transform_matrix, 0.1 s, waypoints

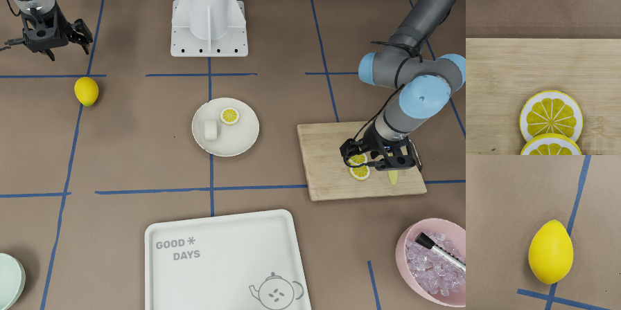R 240 -385 139, -7 -3 -100, 24 -97 1, 87. L 528 417 31, 0 0 -100, 4 -100 0, 80. Camera 854 -1 801, -41 7 -91, 6 100 5
right matrix: 0.968 0.241 -0.066 0.240 0.240 -0.970 -0.029 -0.385 -0.071 0.012 -0.997 0.139; gripper: 0.087
left matrix: 0.999 0.042 -0.004 0.528 0.042 -0.999 0.002 0.417 -0.004 -0.002 -1.000 0.031; gripper: 0.080

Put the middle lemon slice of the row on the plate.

right matrix: 0.968 0.240 -0.069 0.240 0.239 -0.971 -0.025 -0.385 -0.073 0.007 -0.997 0.139
left matrix: 0.999 0.042 -0.001 0.527 0.042 -0.999 0.003 0.416 -0.001 -0.003 -1.000 0.025; gripper: 0.043
